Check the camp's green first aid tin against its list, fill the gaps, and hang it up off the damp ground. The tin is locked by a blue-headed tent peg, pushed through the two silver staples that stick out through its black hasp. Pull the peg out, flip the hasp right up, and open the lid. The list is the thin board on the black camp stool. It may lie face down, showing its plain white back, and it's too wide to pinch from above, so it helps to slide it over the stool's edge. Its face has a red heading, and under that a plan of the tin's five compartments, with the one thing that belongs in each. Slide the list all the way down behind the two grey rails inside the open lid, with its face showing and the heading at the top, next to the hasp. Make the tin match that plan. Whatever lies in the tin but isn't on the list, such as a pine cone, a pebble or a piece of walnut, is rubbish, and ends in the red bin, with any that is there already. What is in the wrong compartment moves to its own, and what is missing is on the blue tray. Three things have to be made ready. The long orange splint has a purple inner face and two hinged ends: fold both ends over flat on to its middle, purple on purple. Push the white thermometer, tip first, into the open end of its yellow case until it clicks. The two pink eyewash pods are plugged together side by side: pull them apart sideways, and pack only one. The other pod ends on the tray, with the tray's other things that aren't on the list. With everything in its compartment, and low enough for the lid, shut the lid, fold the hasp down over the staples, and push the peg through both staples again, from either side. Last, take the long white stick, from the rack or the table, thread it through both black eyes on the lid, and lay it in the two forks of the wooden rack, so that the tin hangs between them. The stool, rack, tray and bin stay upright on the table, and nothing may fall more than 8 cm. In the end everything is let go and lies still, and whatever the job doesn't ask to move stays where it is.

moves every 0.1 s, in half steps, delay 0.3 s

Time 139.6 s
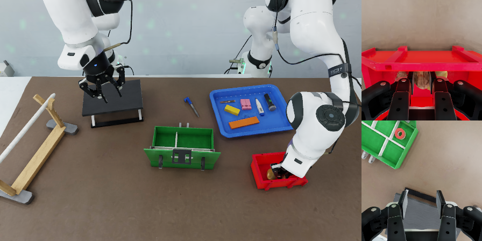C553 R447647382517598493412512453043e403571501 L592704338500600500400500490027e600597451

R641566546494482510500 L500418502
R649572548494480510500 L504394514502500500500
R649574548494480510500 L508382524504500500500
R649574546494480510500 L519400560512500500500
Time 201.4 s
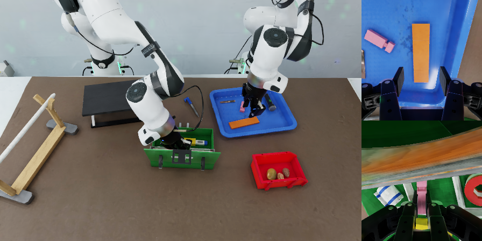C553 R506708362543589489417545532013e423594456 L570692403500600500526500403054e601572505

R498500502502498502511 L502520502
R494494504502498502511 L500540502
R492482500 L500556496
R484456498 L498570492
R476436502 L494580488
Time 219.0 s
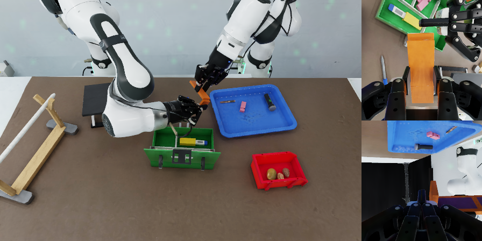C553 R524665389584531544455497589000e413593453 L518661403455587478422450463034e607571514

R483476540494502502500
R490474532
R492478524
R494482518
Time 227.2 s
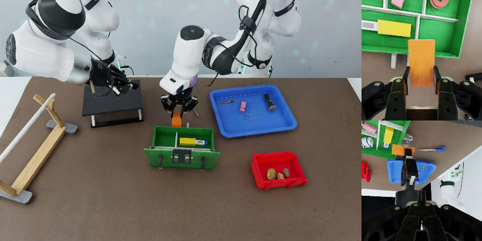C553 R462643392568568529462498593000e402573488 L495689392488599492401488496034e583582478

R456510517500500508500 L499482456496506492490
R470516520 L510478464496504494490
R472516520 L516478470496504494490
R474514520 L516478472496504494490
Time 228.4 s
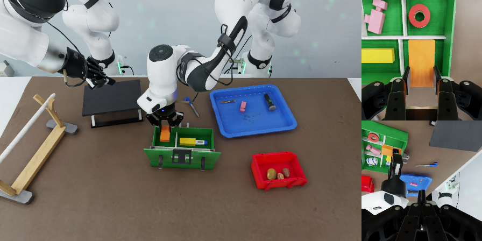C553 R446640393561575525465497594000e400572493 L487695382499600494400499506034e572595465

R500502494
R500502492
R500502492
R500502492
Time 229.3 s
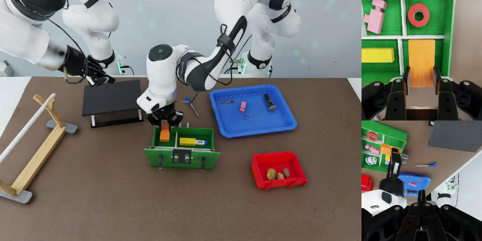C553 R446640394560576525464498593000e401571495 L486695383499600494400500506034e572595465

R502502496
R502502496
R502502496
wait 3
R502496498
R502496498
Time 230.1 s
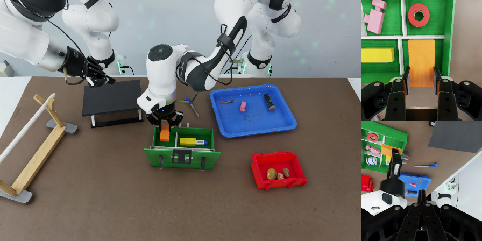C553 R446640393561576525464498593000e401571494 L486695383499600494400500506034e572595465

R502496498
R502496498
hold
hold
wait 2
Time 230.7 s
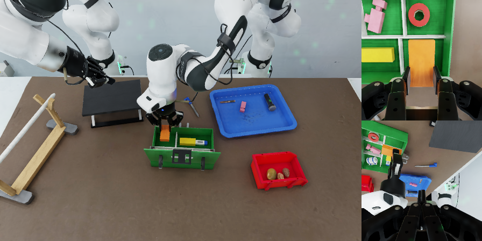C553 R446640393561576524464499593000e401572494 L487695383499600494400500506034e572594465

hold
L500508498
L500514498
L500526500
L498536500
L496538502
L496538502
L494536500
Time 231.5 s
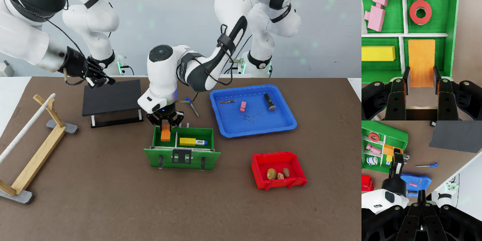C553 R446640393561576524464499593000e400572494 L487696384500600495400500506034e572594465

L492534498
L492536498
L492540498
L490536498
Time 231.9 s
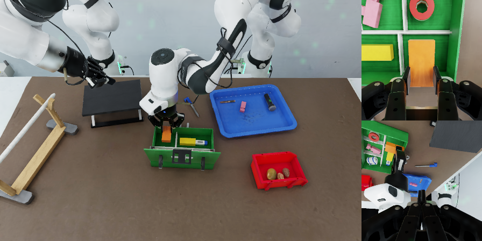C553 R446640393561576524464499593000e400572494 L488700385499600494400500505034e572594465

L490536498
L490536498
L490532498
L490532496
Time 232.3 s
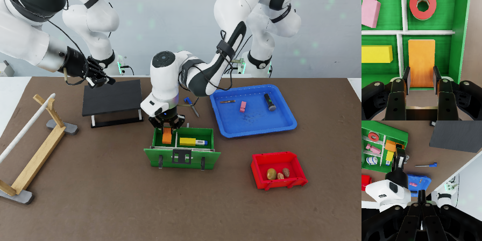C553 R446640393561576525464499593000e400572494 L488703385499600494400500505034e572595465

L488534496
L488530496
L488530496
L488528496
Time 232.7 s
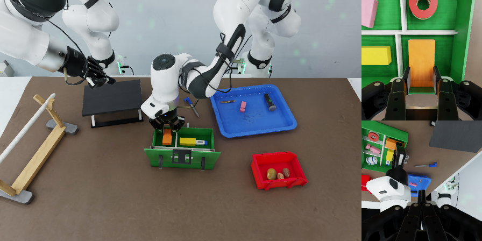C553 R446640393561576525464498593000e400572494 L488705385499600494400500505034e571595464

L488524496
L490520496
L490518496
L490516496
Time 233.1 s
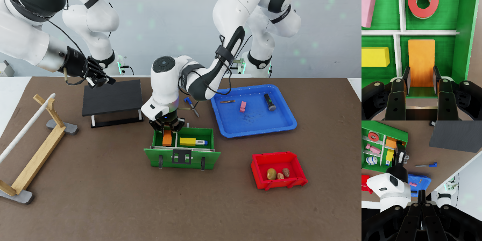C553 R446640393561576525464498593000e400572494 L488707385499600494400500505034e571596464

L490514496
L490510496
L492504496
L492504496
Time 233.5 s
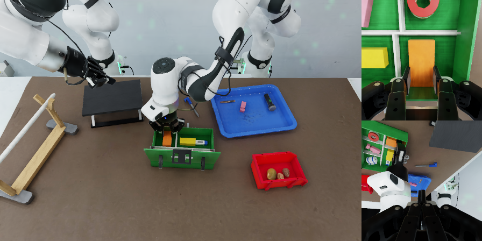C553 R446640393561576525464498593000e400572494 L488709385499600494400500505034e571597463

L494504496
L494504496
L496504496
L498504496
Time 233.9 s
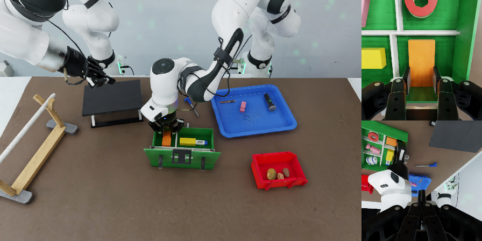C553 R446640393561576525464498593000e400572494 L487709385499600494400500505034e570597463

L500504498
hold
hold
hold
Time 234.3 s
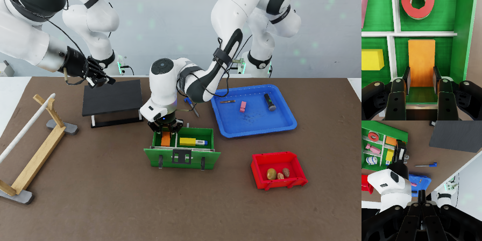C553 R446640393561576525464498593000e400572494 L487709385499600494400499506034e570598463

L502502500502500498514
L504502500502500498511
L504502500502500498511
L504502500502500498505
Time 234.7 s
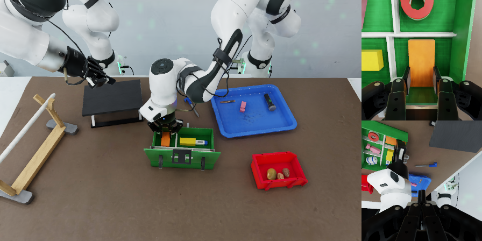C553 R446640393561576525464498593000e400572494 L486709384499600494400499506034e570598463

L502494500
L502492502
L502492502
L502492502
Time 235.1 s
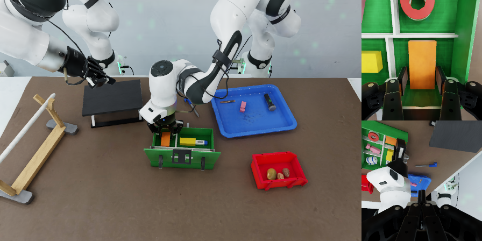C553 R446640393561576525464498593000e400572494 L486710384499600494400500505044e569598462

L502494502
L502494502
L502494502
L502484502
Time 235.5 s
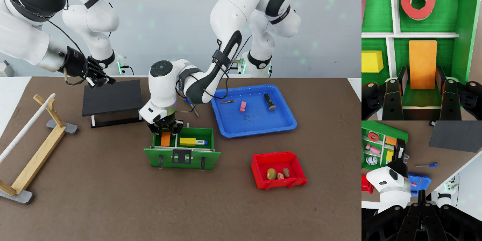C553 R446640393561576525464498593000e400572494 L487710384500600495400500505044e569599462

L502474500
L504448498
L504424498
L518398484496502502500
L530384472492502502500
L555382447486502504500
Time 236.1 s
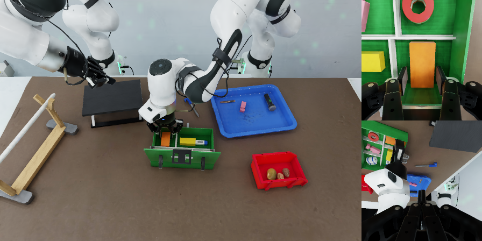C553 R446640393561576525464498593000e400572494 L486707383500600494400501505044e570598463

L577386425480504504500
L593394407476504502500
L603402399472504502500
L601406397470504502500
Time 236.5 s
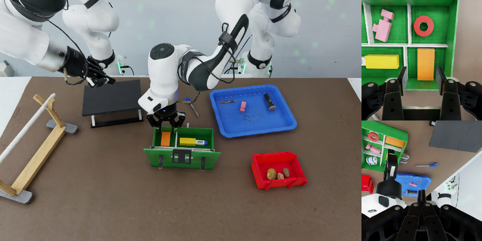C553 R446640393561576525464498593000e400572494 L489691377499599489400500504044e573593466

L599408399468504502500
L597408401468504502460
L597408403468506502460
L591414409472506502460
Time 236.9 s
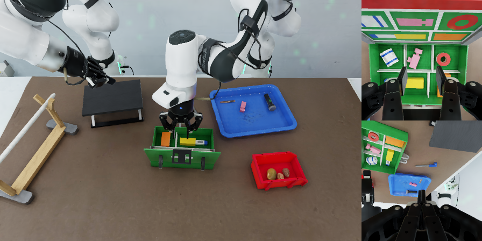C553 R446640393561576525464498593000e400572494 L503675360499597476400500504044e579589468

L585420417474506502474
L565440437478506500491
L547454453482506500500
L524474474490504500500
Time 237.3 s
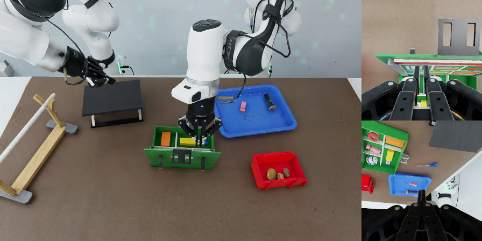C553 R446640393561576525464498593000e400572494 L517660344498592461400500504006e584586469

L510488488494504500500
L504494494496506500500
L504498496496506500500
L504498496496506500500
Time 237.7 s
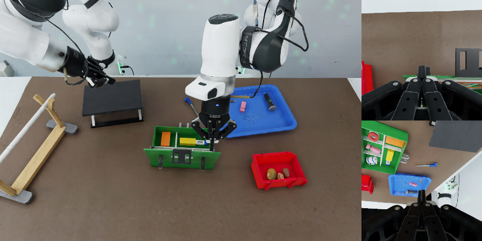C553 R446640393561576525464498593000e400572494 L523654338498589455400500504000e586585469

L504498496496504500500
L506500498
L506502500
L504504504
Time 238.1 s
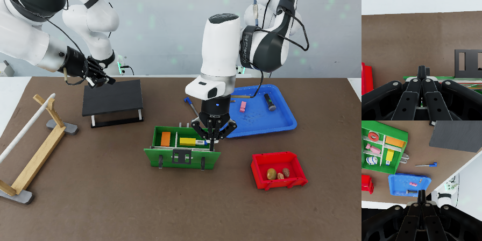C553 R446640393561576525464498593000e400572494 L523653337498589454400500505000e586585469

L502504506
L502502508
L500500508
L502498506
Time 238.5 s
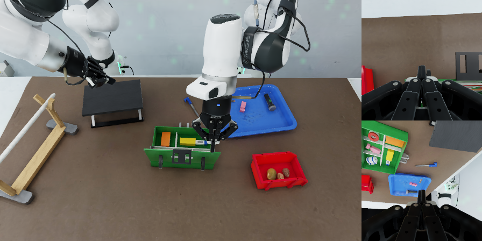C553 R446640393561576525464498593000e400572494 L524653336497588453400500506000e586585469

L502496504
hold
hold
hold
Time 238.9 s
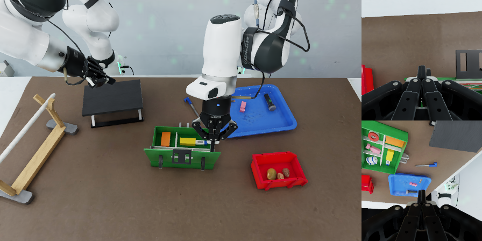C553 R446640393561576525464498593000e400572494 L524653337497588453400500506000e587585470

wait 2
L498508496
L498514492
L498532482
L496546474
L494556476
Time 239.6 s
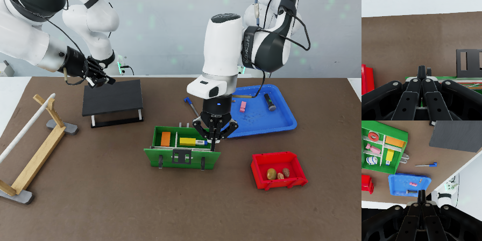C553 R446640393561576525464498593000e400572494 L524653337497588454400500506000e587585470

L494562482
L494550508502498500500
L496536534
L499520558504496502500
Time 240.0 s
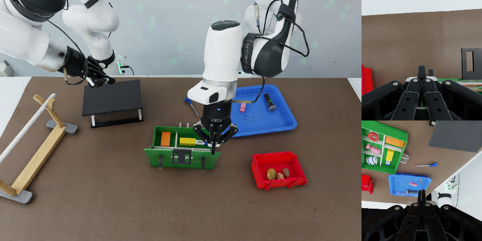C553 R446640393561576525464498593000e400572494 L525658336497589454400501507000e587585469

L501514582508496500500
L503514598510496500500
L505516606510496500500
L507522606512496500500
